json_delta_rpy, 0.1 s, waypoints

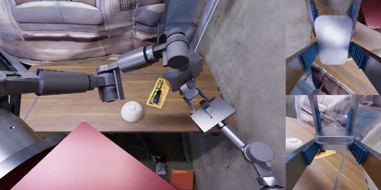R 493 76 245, 49 87 -6, 81 -43 40, 60. L 501 111 267, 36 -19 -91, -80 44 -41, 62. Base. Head 34 52. Camera 45 43 735, 52 35 -78, 56 -83 0

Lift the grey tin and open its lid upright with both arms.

{"right": {"position": {"x": 0.0, "y": 0.3, "z": -0.7}, "rotation": {"roll": 1.0, "pitch": 2.2, "yaw": 0.0}, "grip": 0.66}, "left": {"position": {"x": -2.8, "y": 2.0, "z": 3.0}, "rotation": {"roll": -3.0, "pitch": -6.0, "yaw": 0.3}, "grip": 0.75}, "head": {"pan": -0.2, "tilt": 0.0}}
